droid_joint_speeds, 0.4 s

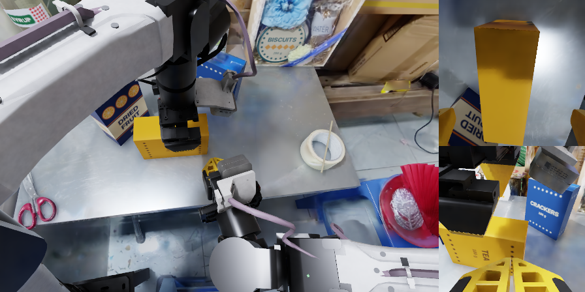R joints 78 49 13 12 67 21, 191 -55 168, 97 17 -16, 17 -98 2, 0. L joints -40 111 104 -81 -3 50, 298 -4 159, 7 1 -100, -100 -1 -7, 91. Camera 59 -8 551, 40 -15 -91, -16 -98 9

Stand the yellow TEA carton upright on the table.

[0.00, 0.00, 0.00, 0.00, 0.00, 0.00, 1.00, -0.05, 0.28, 0.42, -0.27, -0.06, 0.01, 0.02]
